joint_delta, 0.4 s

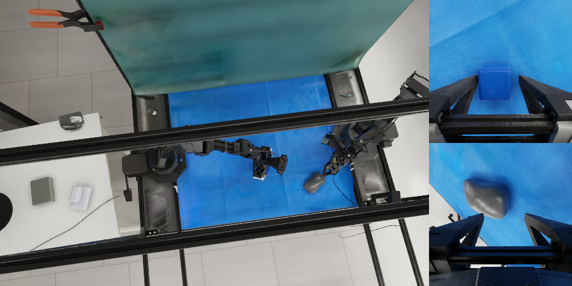R joints 41 -27 76 -3 8 96, -143 -292 55, -34 41 -85, 51 -68 -53, 55. L joints -8 25 13 -12 33 27, -90 -9 31, -16 -31 -94, -90 44 1, 56. Camera -309 268 1396, 26 -4 -96, -13 -99 0

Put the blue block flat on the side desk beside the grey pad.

R499498485501518487501 L504502500500500498499
